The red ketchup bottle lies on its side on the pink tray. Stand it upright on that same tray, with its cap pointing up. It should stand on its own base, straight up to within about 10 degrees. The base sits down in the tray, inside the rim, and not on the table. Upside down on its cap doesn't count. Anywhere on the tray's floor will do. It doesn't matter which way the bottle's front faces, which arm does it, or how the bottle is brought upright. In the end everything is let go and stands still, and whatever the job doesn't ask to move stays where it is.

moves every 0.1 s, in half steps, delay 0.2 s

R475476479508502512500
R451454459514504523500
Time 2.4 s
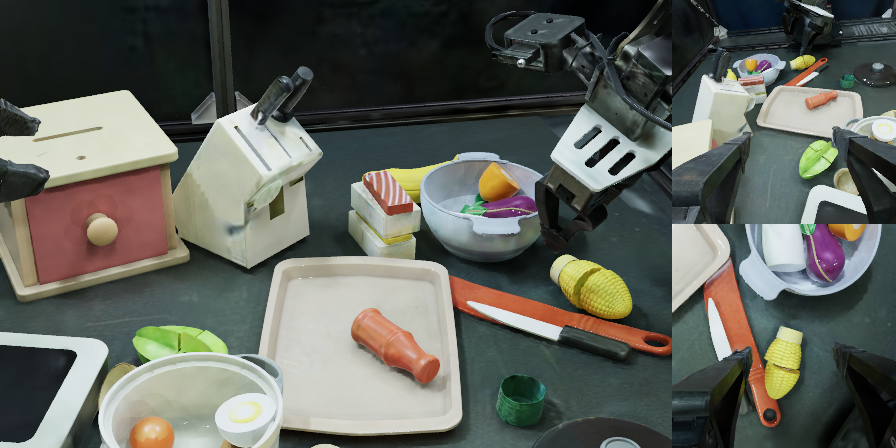C530 R547603425480591537569486571063 L452574403592522531530511405063

R446454452514500523493
R454466461511498518493
R464476473510500514500
R466478476508502514500
R466480474508502514500
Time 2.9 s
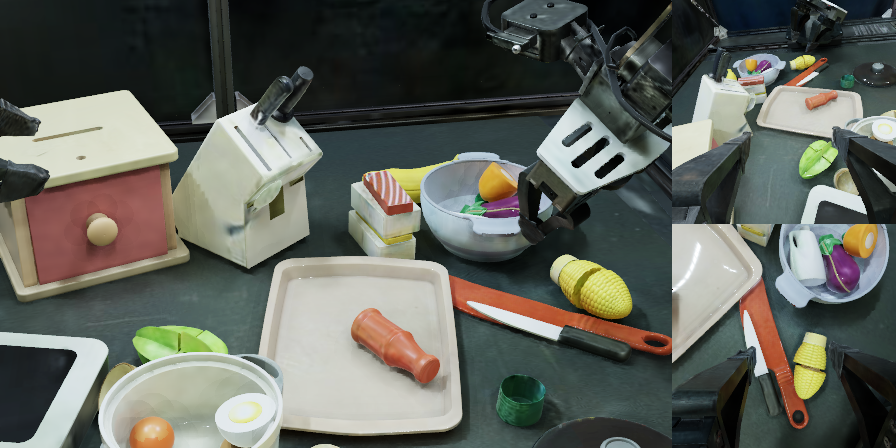C530 R540597419472585545571487569057 L452574403592522531530511405063

R466480474506500513500
R472482477504500511500
R472486477504500513500
R470488474506500513500
R467488470507500516500
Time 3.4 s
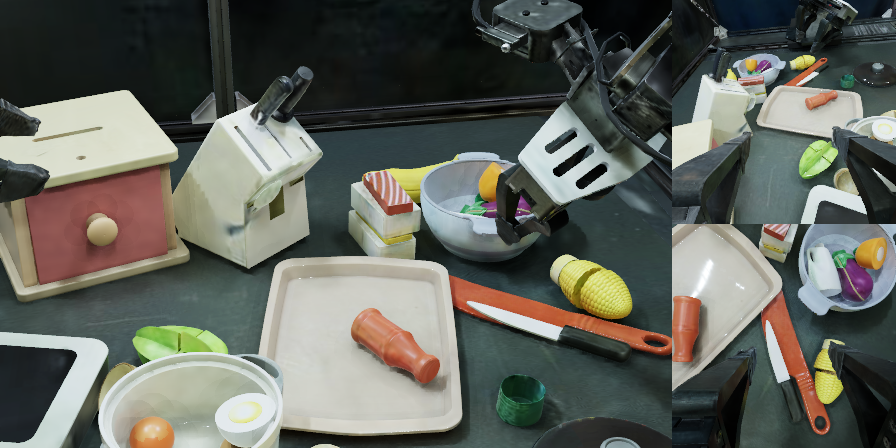C530 R535595416467581549573488567057 L452574403592522531530511405063

R467488470508500514500
R467490470508500514500
R466490472507500516500
R474490477504500511500
R474492477504500511493
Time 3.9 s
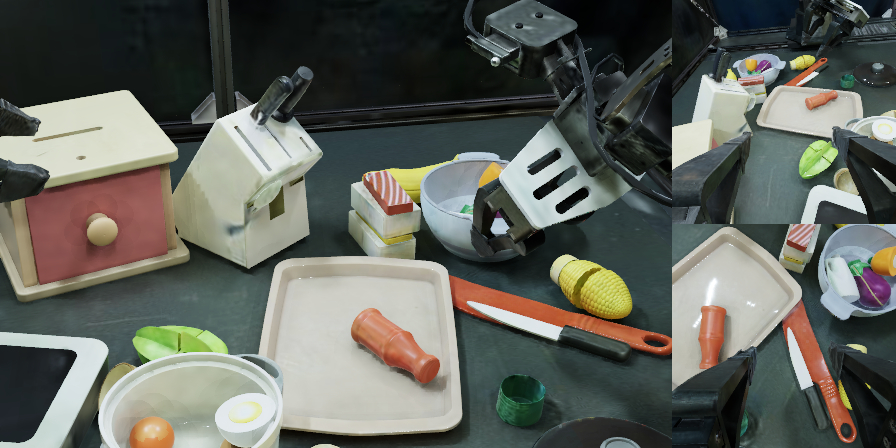C530 R530595411462574555575490566057 L452574403592522531530511405063

R472496477504502513493
R470500472505500515500
R470500472505500515500
R472498473506500513500
R474496475506500513500
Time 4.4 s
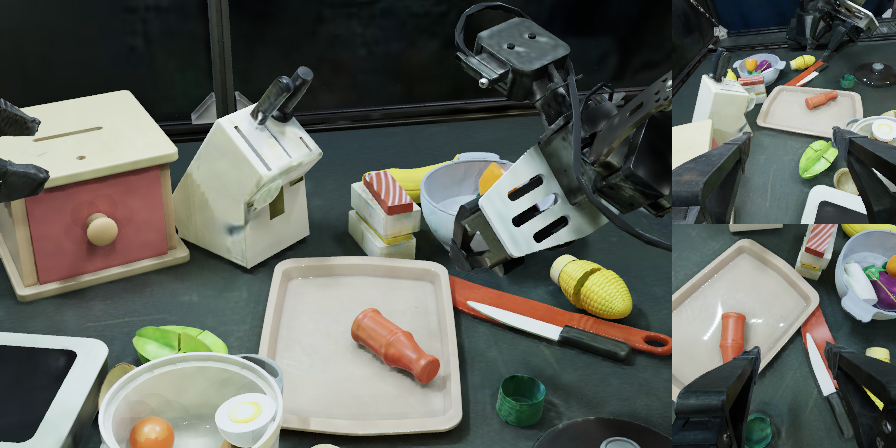C530 R525597407458569559576493564050 L452574403592522531530511405063

R478496478504500513500
R481498480504500511500
R481498482504500511500
R485498483502500511500
R485498483502500511500
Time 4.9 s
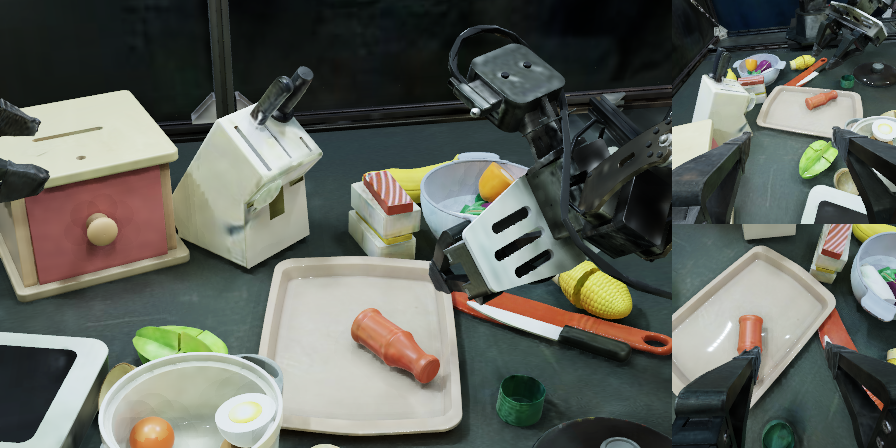C530 R521599404454564562577494563050 L452574403592522531530511405063

R487498483502500511500
R486496485503500509500
R486496485501500508500
R486494485501500508500
R488494486501498508500
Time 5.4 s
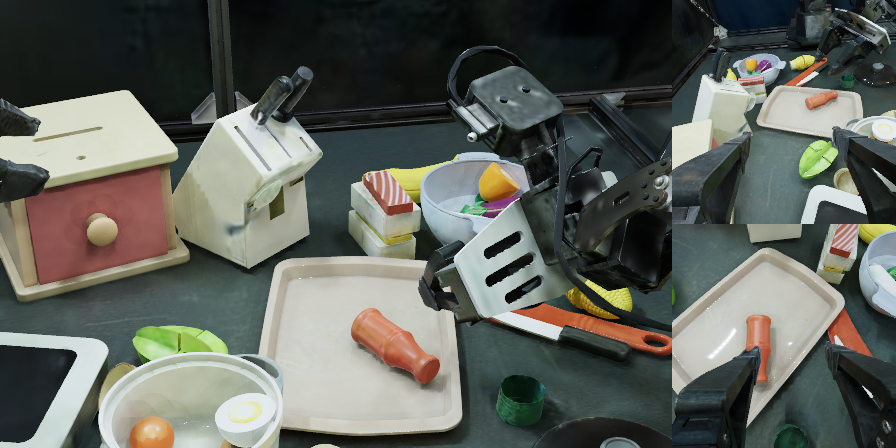C530 R519601403452560564578495562050 L452574403592522531530511405063

R490494486501498508500
R490494488501500508500
R490494486501500508500
R488494486501500508500
R488492486501500508500
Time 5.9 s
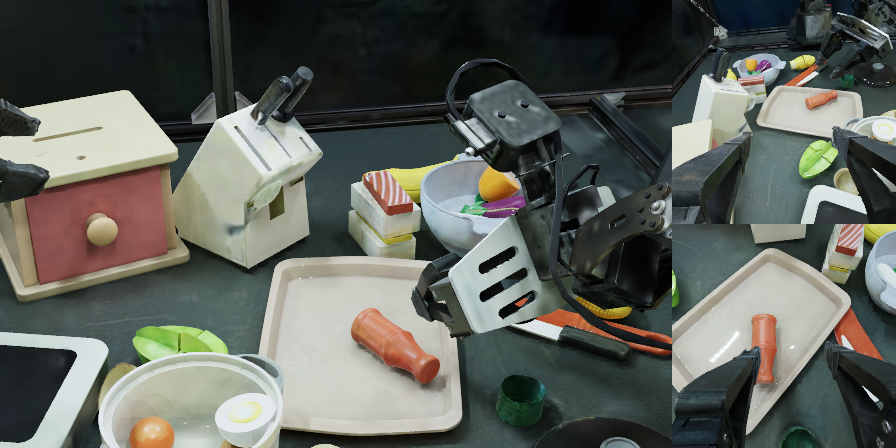C530 R518602402451558565578496562050 L452574403592522531530511405063

R488494486501500508500
R490494488501500508500
R490494486501498508500
R490492486499498508500
R492490488499500508500
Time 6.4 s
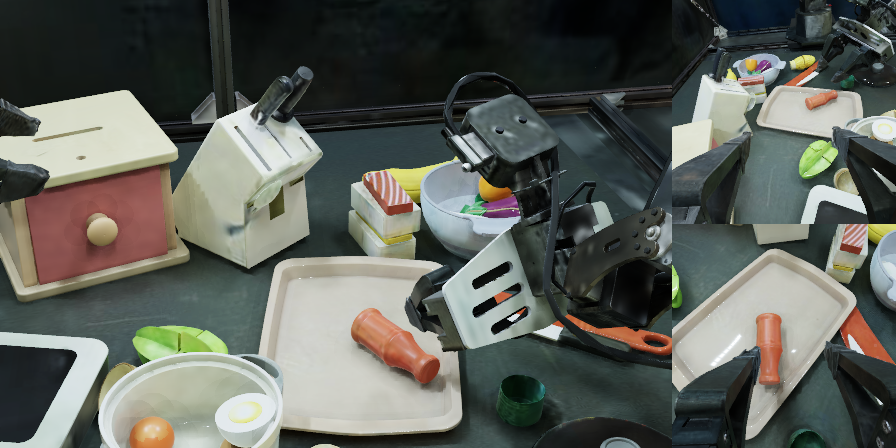C530 R517604401450556567579496562050 L452574403592522531530511405063

R494488491499500506500
R496488491
R496486491
R496486491
R496486491
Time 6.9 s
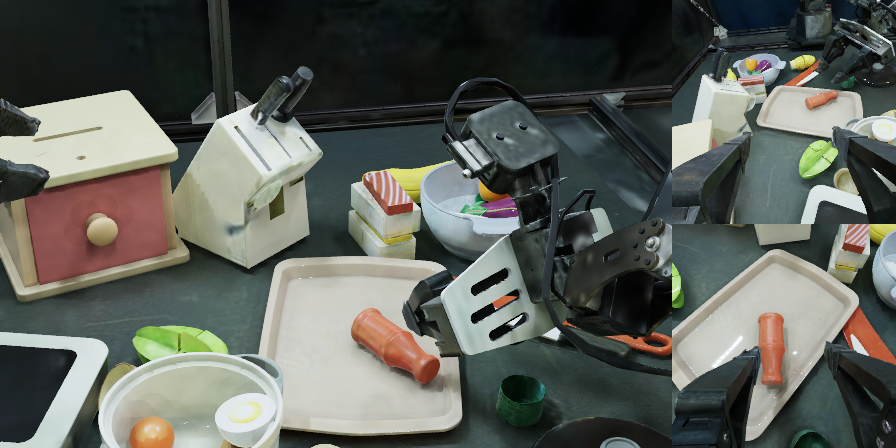C530 R517604401450555567579497561050 L452574403592522531530511405063

R496486491
R494488491
R496490491
R497492495
R497492495
R497492495
R497492495
R499494496
R498494498
R498494498
R498494498
R498494498
R498494498
R498494498
R498494500
R498494500
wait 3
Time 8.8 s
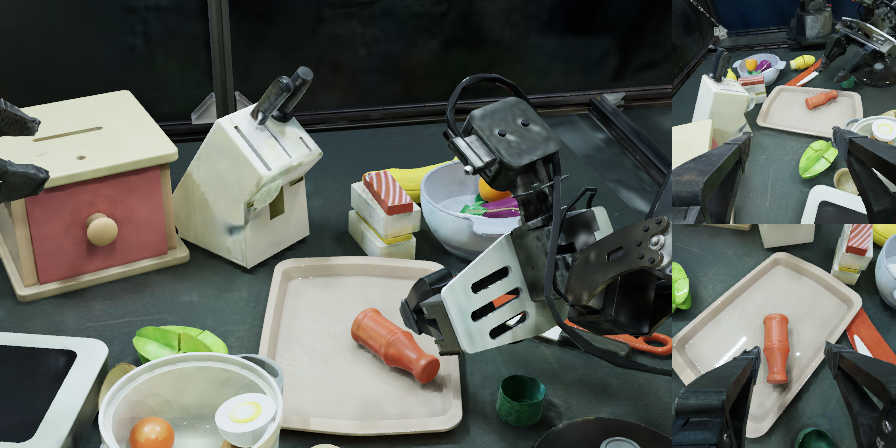C530 R516603400448554566578498562050 L452575403592522531530511405063

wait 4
R491508504
R484516507498500500500
R478524510
R486524512
R486526512
R483530513501500496500
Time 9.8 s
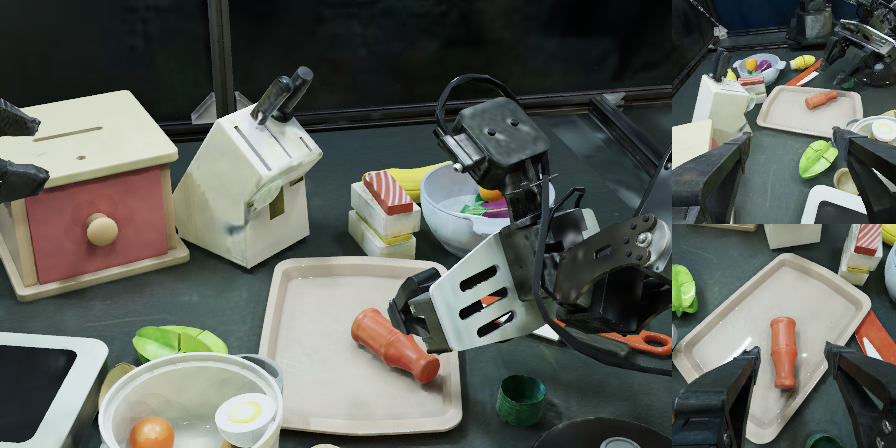C530 R514603400447555565578501562050 L452575403592522531530511405063

R479534517
R480534521499502496500
R480534519499500496500
R483534517
R489528514
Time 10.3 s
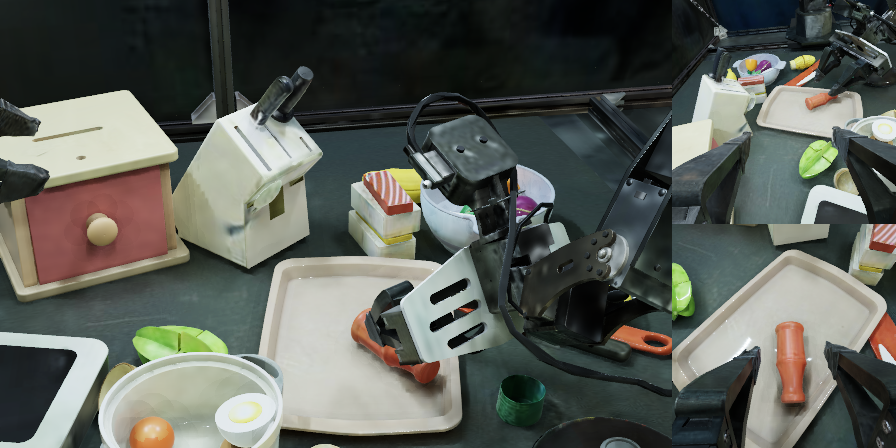C530 R510608402448556565578501562050 L452575403592522531530511405063

R494528511
R496532509501500496500
R496534509
R496532511
R498524510
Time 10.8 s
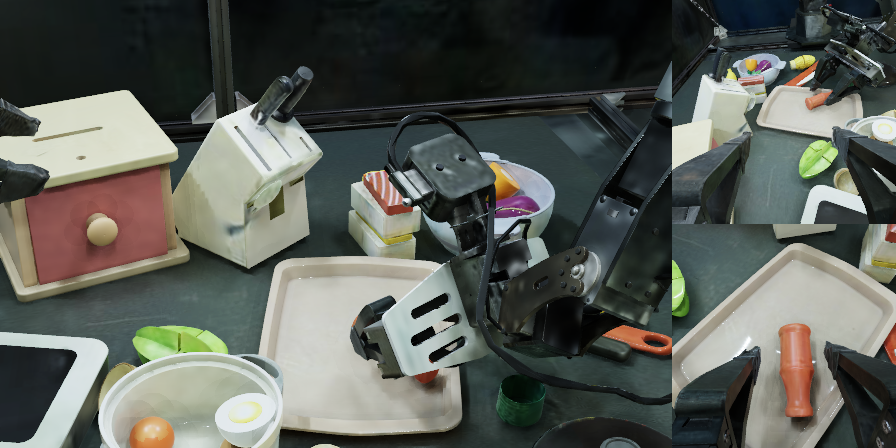C530 R507613404448557564578501563050 L452575403592522531530511405063

R499522508
R499524504
R501522506
R503518507
R503514509
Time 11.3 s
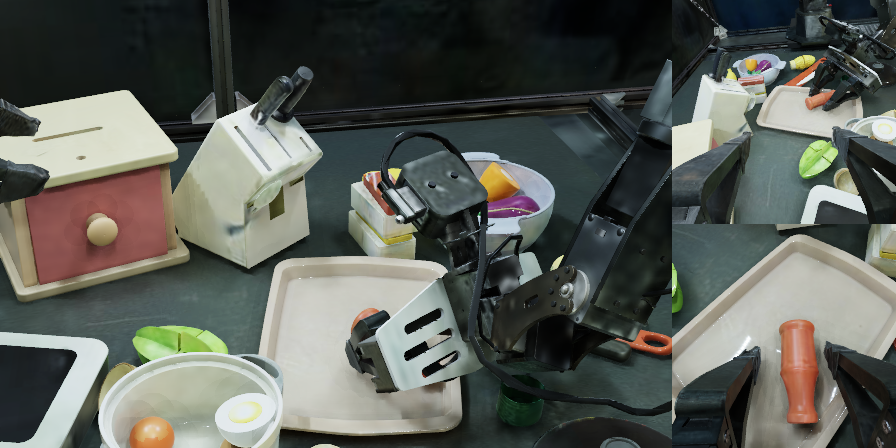C530 R507616404448557564578501563050 L452575403592522531530511405063

R503514507501502496462
R503512507501502496462
R503512507501502496475
R505512507503500496484
R505512507503500496484
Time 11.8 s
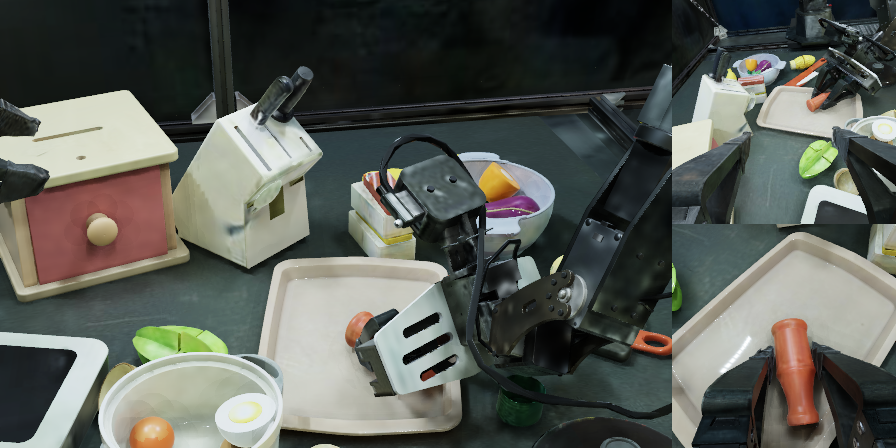C530 R506616404448557564578501563029 L452575403592522531530511405063

R505512507503500496484
R504502509
R504492509
R504476509
R505462507
R503472507
R503488507
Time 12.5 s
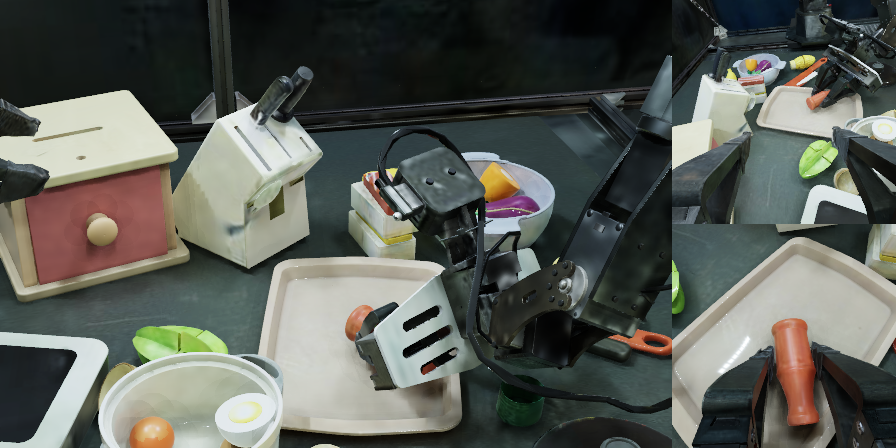C530 R506614404448557564578500563029 L452575403592522531530511405063

R503500507
R503500507
R503500507
R503500507
R503500507
R503500507
R503502505
R503502505
R503502505
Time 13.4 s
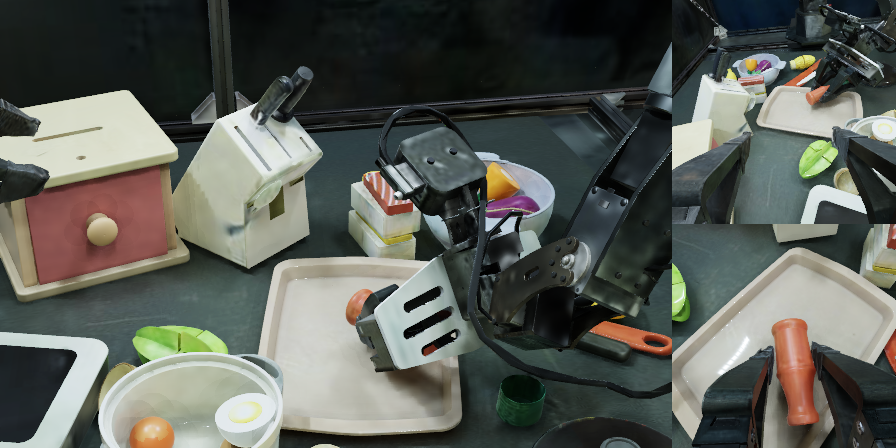C530 R506611405448557564578500563029 L452575403592522531530511405063

R504502503
R504502503
R504502503
R504502503
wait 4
R498498500490508500490
R496496497480514500490
R493494495473518501490
R489492492473518503490
R490492490471518505490
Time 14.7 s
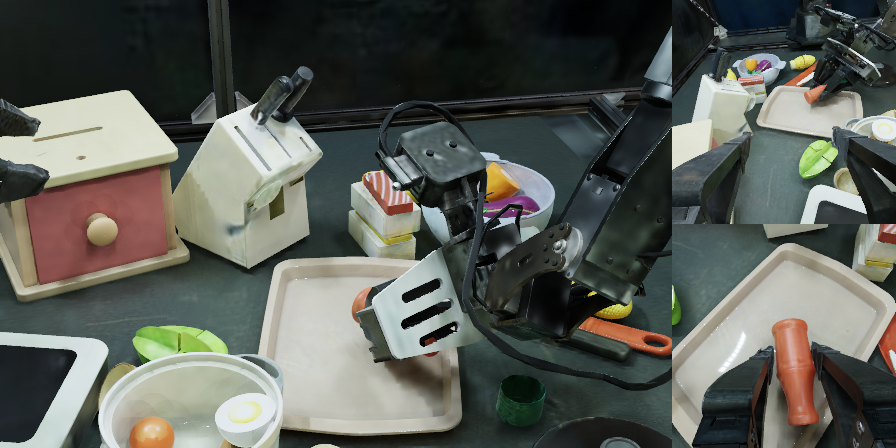C530 R507612406453561563581502558029 L452575403592522531530511405063

R488492488473516505490
R488492488471518505490
R488492488471518503490
R486492489471518503490
R486492489473518505490
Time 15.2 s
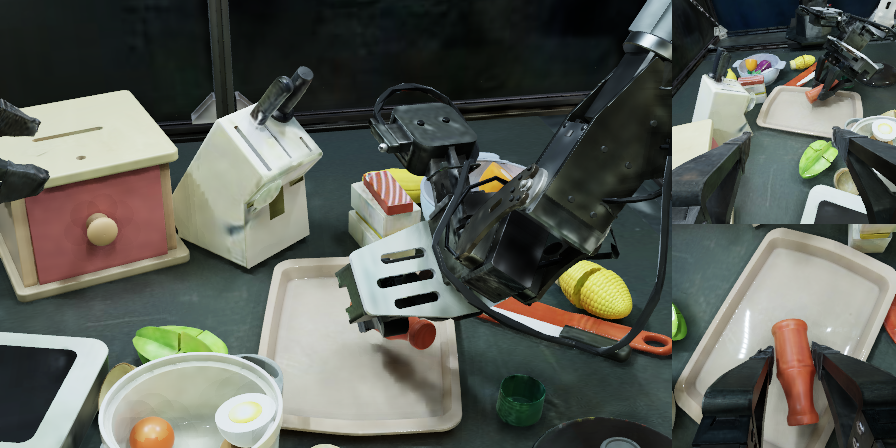C530 R507611405460572556588514545029 L452575403592522531530511405063

R486492487473518505490
R484494487473518505490
R484494487471518505490
R484492487471518505490
R482490487471518505490
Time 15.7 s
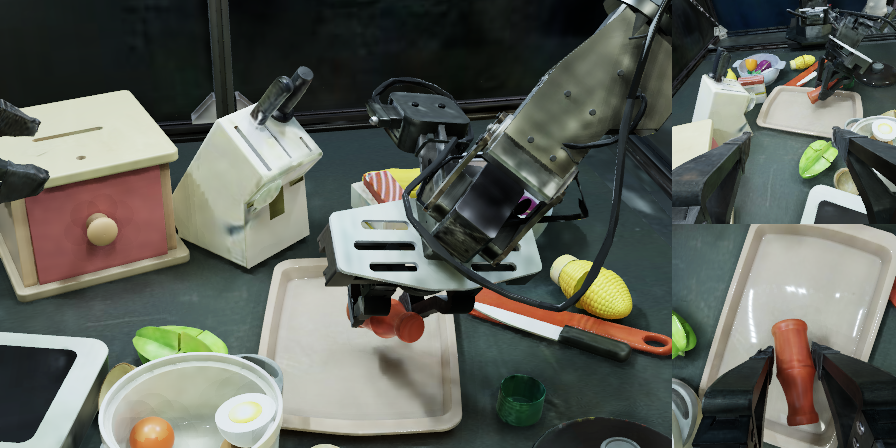C530 R506610404466581548593522530029 L452575403592522531530511405063

R482492485473516505490
R480490486473516505490
R480492484473516505490
R484492489479512504490
R484492487479512504490
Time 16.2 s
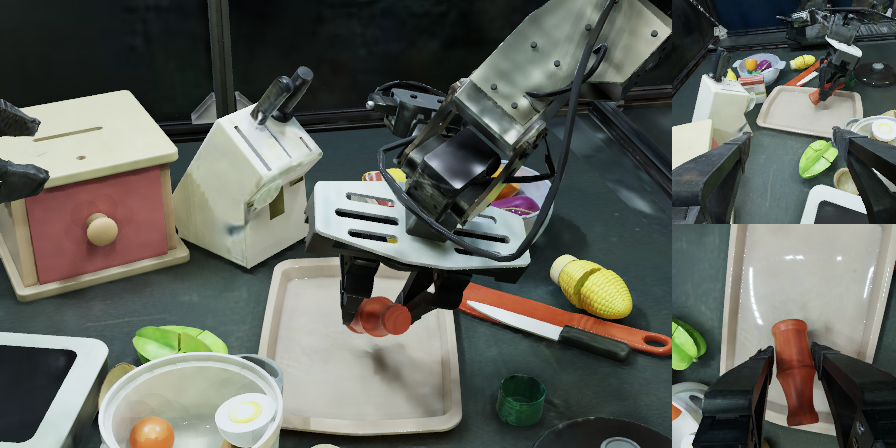C530 R505609403471589536596527512029 L452575403592522531530511405063

R482490487477514504490
R480490484475516506490
R481490491481510507490
R481492491481512507490
R482492487477514506490
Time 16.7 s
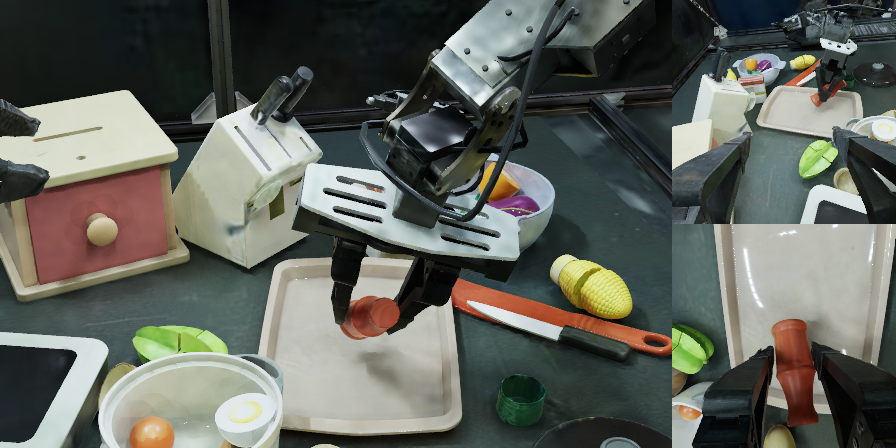C530 R504609402474593525596528496029 L452575403592522531530511405063

R480492486475516506490
R480492488473518505490
R478490488470518507490
R478490488470518507490
R480490488470518507490
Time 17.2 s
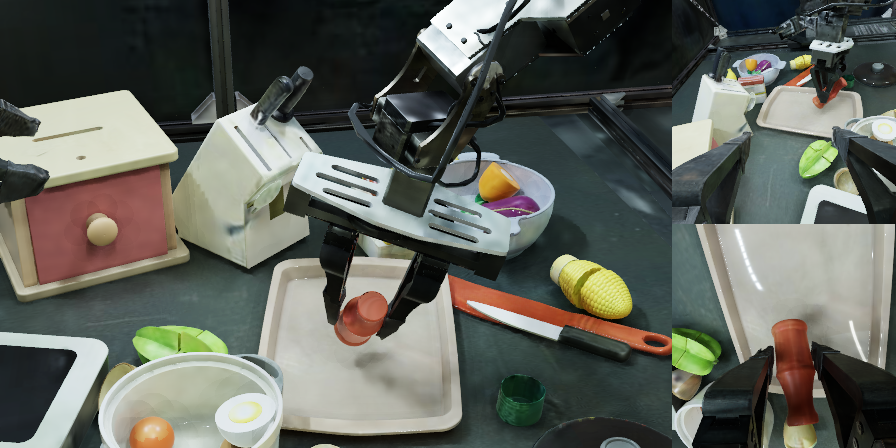C530 R502609401475596512594527479029 L452575403592522531530511405063

R482492489471520505490
R482494489473518505490
R484494489473518505490
R484496489471520505490
R487496492473520505490
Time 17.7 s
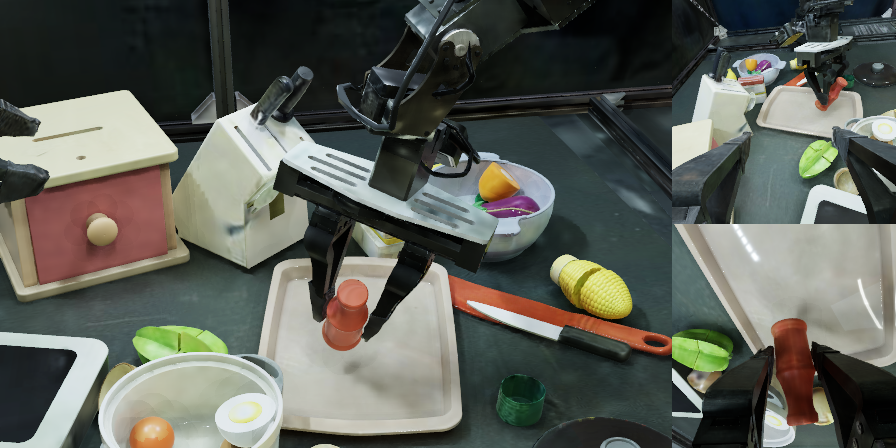C530 R500608399473596495589523461029 L452575403592522531530511405063

R485496491471520505490
R485496491469522505490
R487498494475518504490
R487498494473522505490
R485498491467526504490
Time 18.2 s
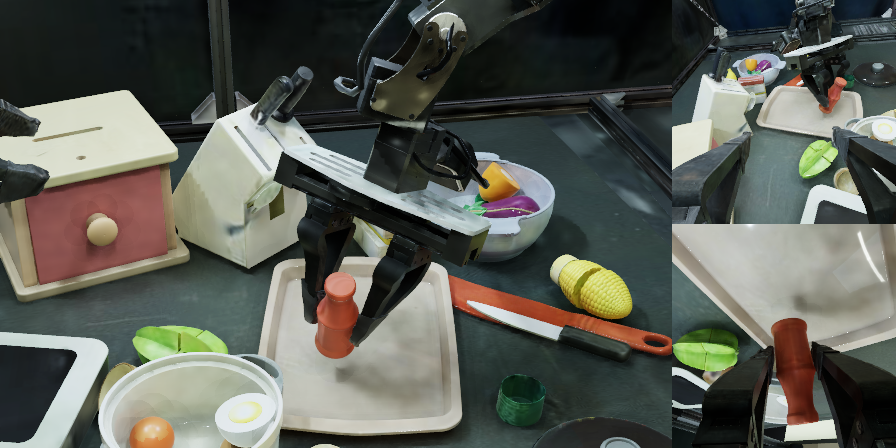C530 R498608398470594481583515446029 L452575403592522531530511405063

R487498494462528505490
R487498496460530505490
R487500496459532503490
R487500496459532503490
R490506498473522501490
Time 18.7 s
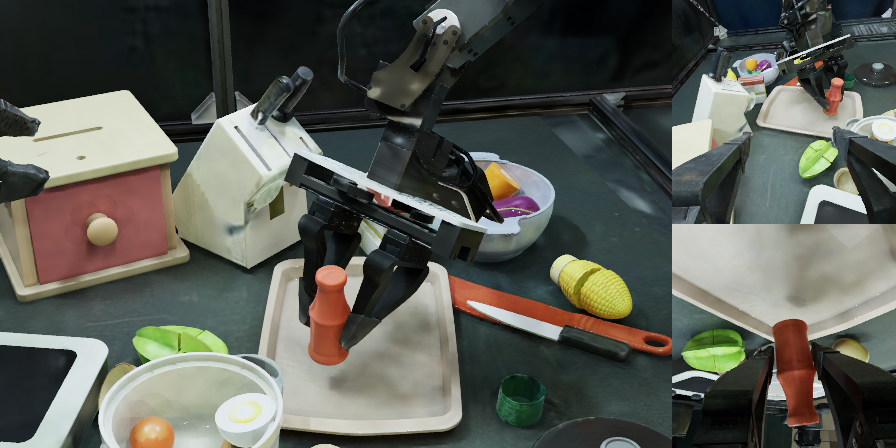C530 R497608397463585463571501430029 L452575403592522531530511405063

R494514501488514500490
R496520501496508497490
R498522500
R498520500
R498520500
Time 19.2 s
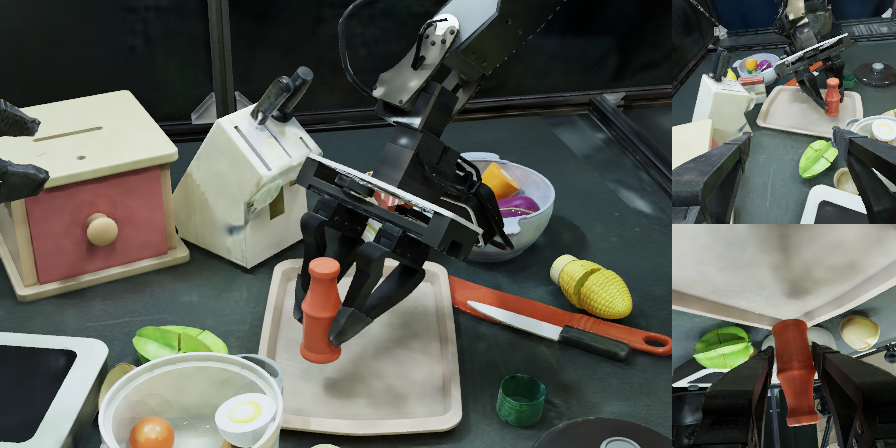C530 R496607397456579456562491422029 L452575403592522531530511405063

R498522500
R498522500
R498520500
R500522500
R498522500
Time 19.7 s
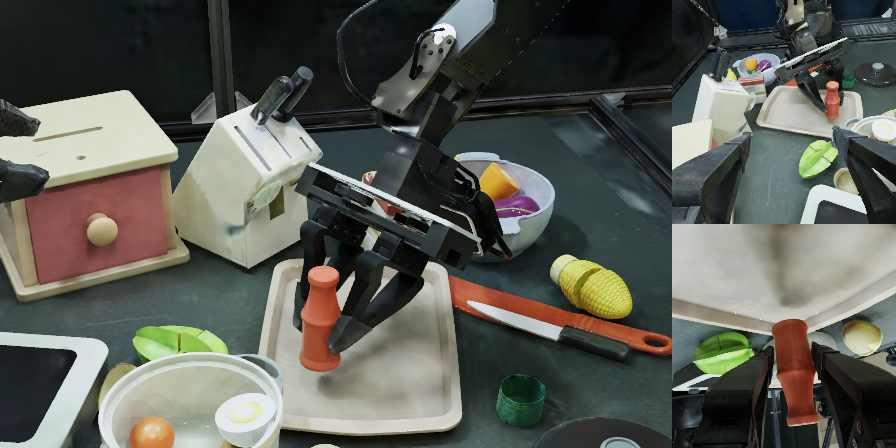C530 R496609397456579456562491422029 L452575403592522531530511405063

R498522500
R498518500
R500520500
R500520500
R500520500
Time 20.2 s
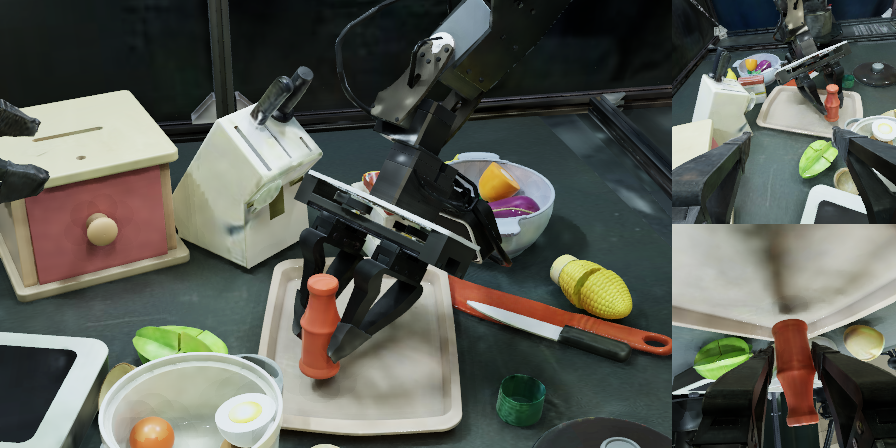C530 R495611397456579456562491422029 L452575403592522531530511405063

R500522500
R498522500
R500522500
R500520500
R500520500
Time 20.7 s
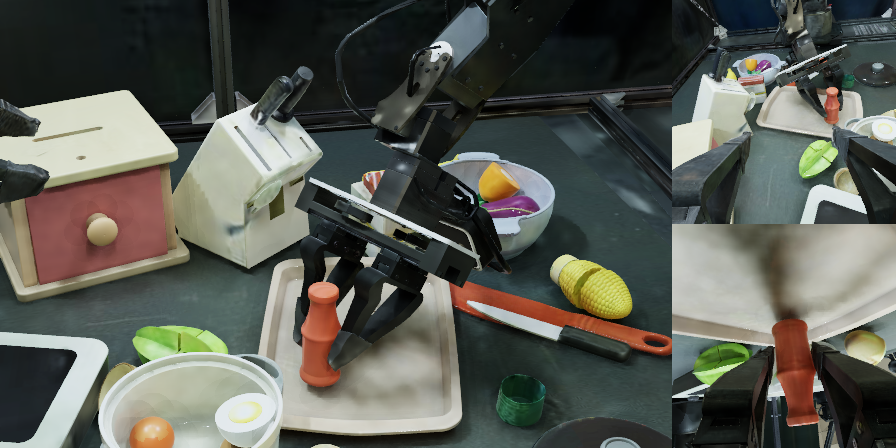C530 R496613397456579456562491422029 L452575403592522531530511405063

R500520500
R500522500
R500522500
R500520500
R500520500
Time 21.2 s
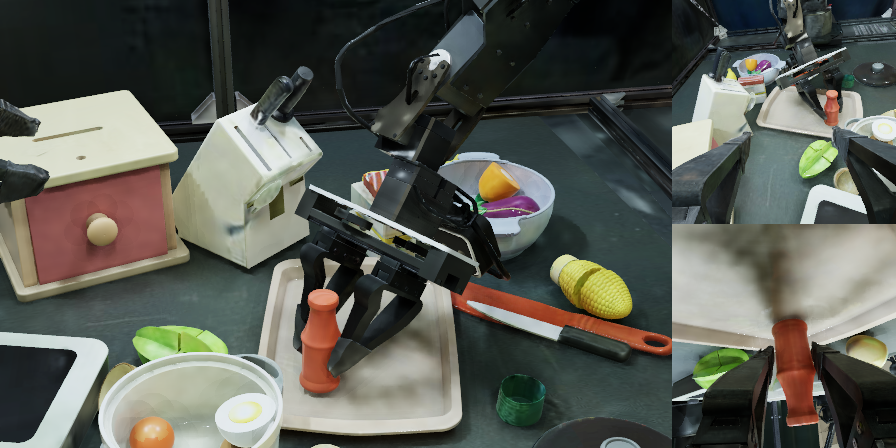C530 R495614397456579456562491422029 L452575403592522531530511405063

R500524500
R500524500
R500500500500500500490
hold
hold
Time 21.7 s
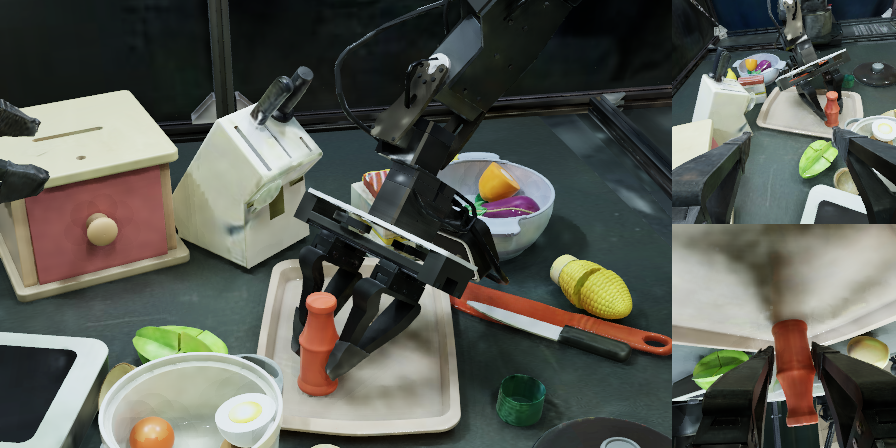C530 R495614396456578456562492422029 L452575403592522531530511405063

hold
hold
R498502502500502500516
R498502500500502500516
R500502500498502500513
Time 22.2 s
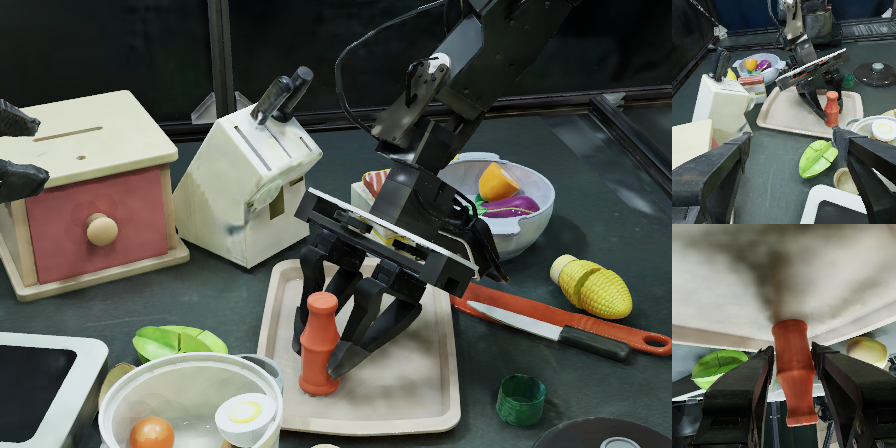C530 R495614396456578456563492423030 L452575403592522531530511405063

hold
hold
hold
hold
R503488505502500500512
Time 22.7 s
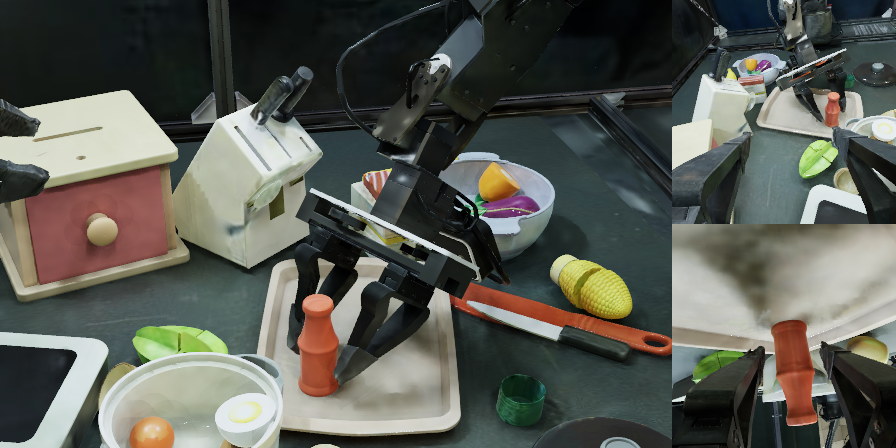C530 R495614396456578456562491422043 L452575403592522531530511405063

R508474510502500500512
R514450515500500500507
R517436519
R515428519
R515426517
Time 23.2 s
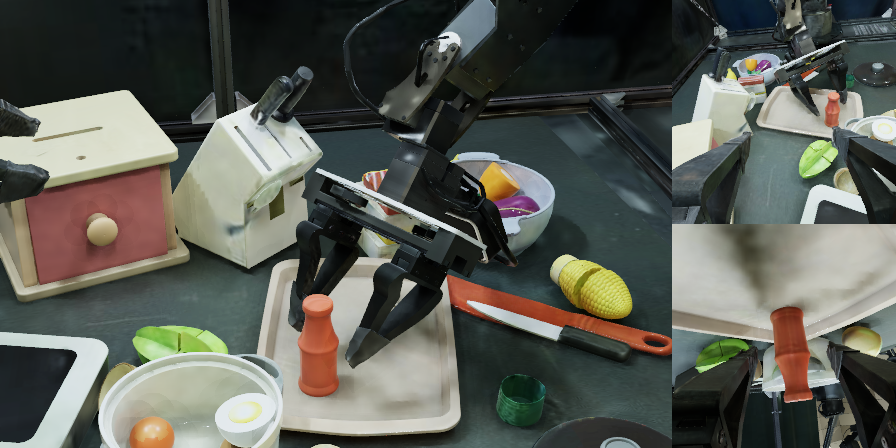C530 R497609398456578456562491422055 L452575403592522531530511405063

R512430514
R508434512
R499454508
R493476505
R492488501
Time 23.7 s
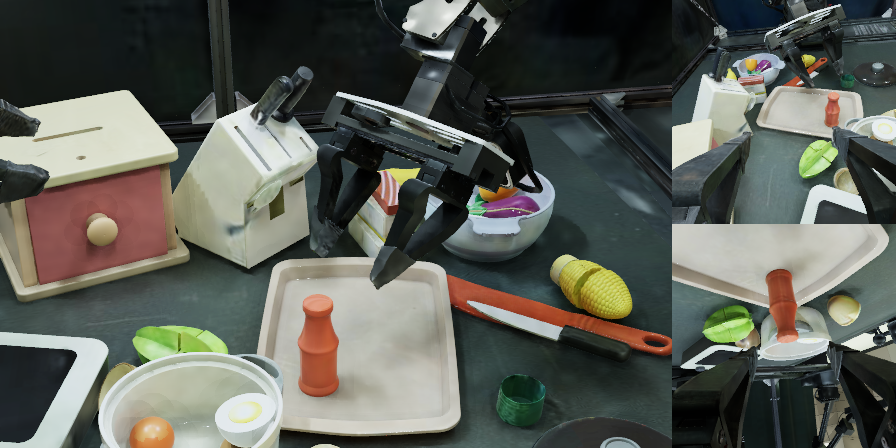C530 R501596401457578456562490422055 L452575403592522531530511405063

R492490501
R490490500
R490492500
R490492500
R490492500
R490492500
R490492500
R494494501
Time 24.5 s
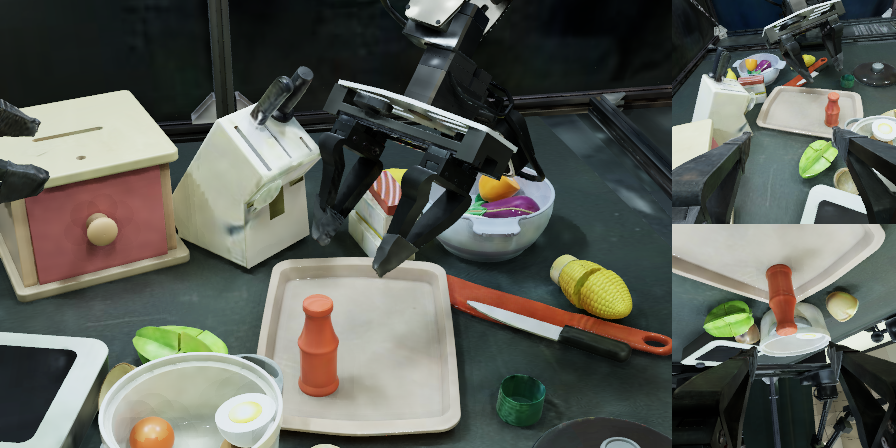C530 R501594401457578456562491422055 L452575403592522531530511405063

R496498501
hold
hold
hold
hold
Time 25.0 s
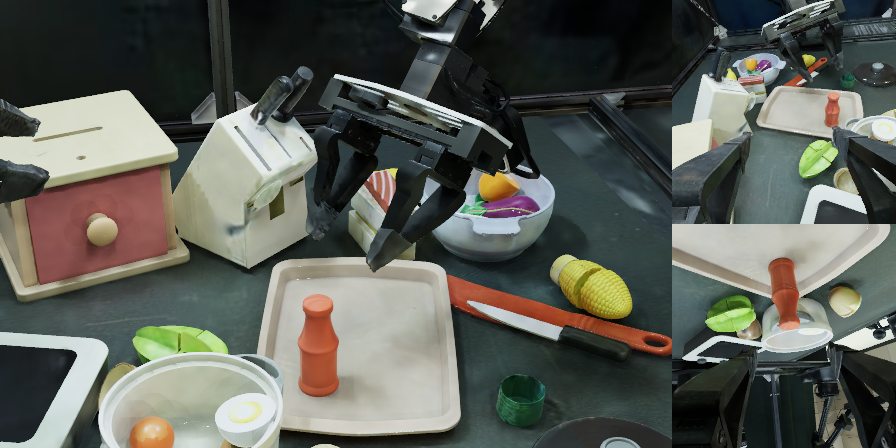C530 R500593401456578456562491422055 L452575403592522531530511405063

hold
hold
hold
hold
hold
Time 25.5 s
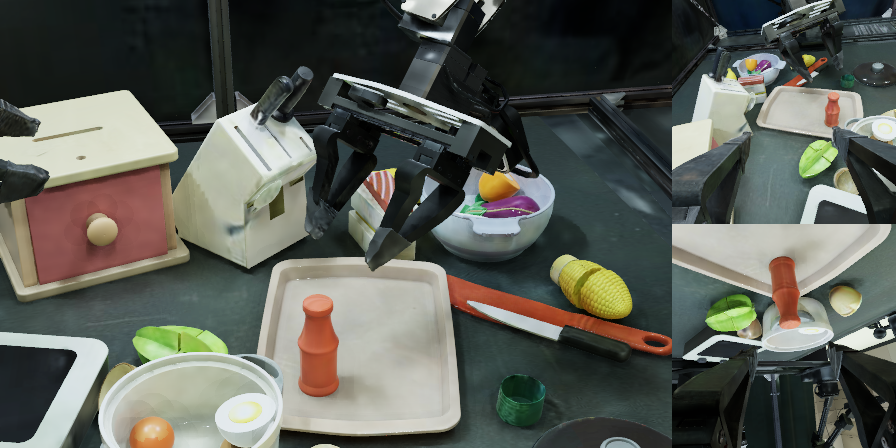C530 R500593401456578456562491422055 L452575403592522531530511405063

hold
hold
hold
hold
hold
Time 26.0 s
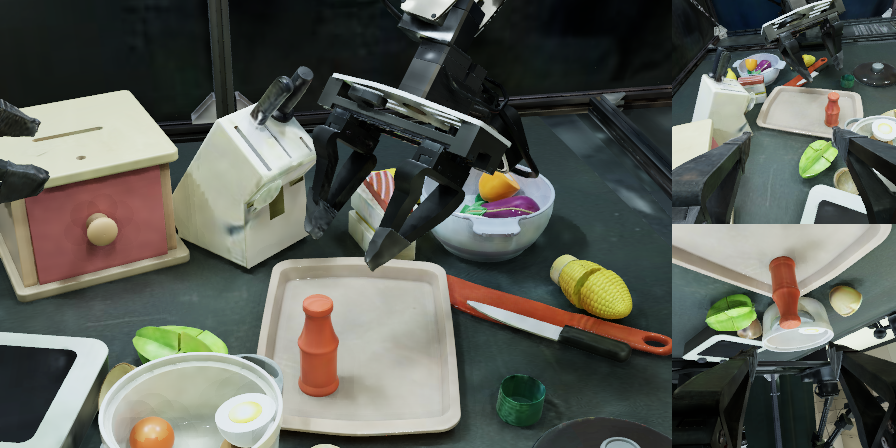C530 R500593401455578456562491422055 L452575403592522531530511405063

done
